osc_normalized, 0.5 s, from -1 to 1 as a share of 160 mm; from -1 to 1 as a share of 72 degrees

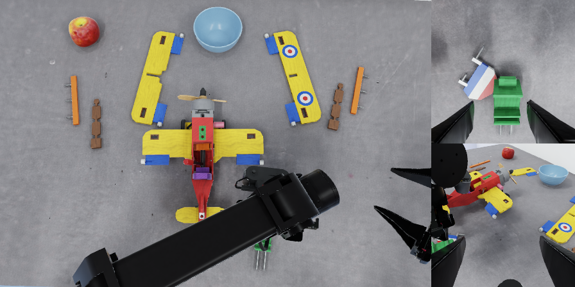R 260 -296 205, 49 78 -38, 85 -53 0, 72. L 215 -102 72, 0 0 -100, -11 -99 0, 48. Camera 145 -8 766, 32 0 -95, 1 -100 0

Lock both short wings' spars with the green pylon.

[0.000, 0.000, 0.000, 0.000, 0.000, 0.000, -0.58, -0.012, -0.047, -0.028, 0.004, 0.011, 0.000, -0.03]
